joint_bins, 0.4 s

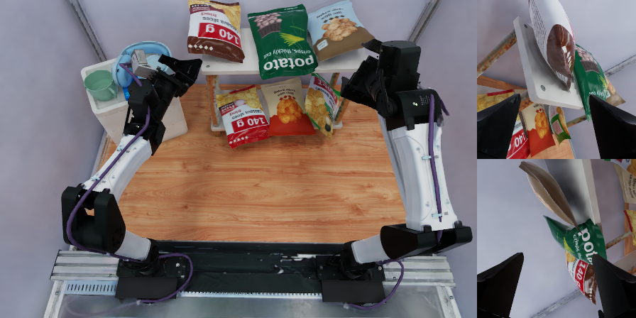R joints 8 82 109 -53 15 114, 404 -259 454, 89 -13 -44, -37 34 -86, 82. L joints -11 83 65 27 8 -53, 466 171 385, 94 -30 14, -29 -54 79, 82. Camera -166 13 953, 51 2 -86, 2 -100 -2

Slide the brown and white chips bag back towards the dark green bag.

128 127 127 129 128 128 254 122 161 162 133 118 130 255
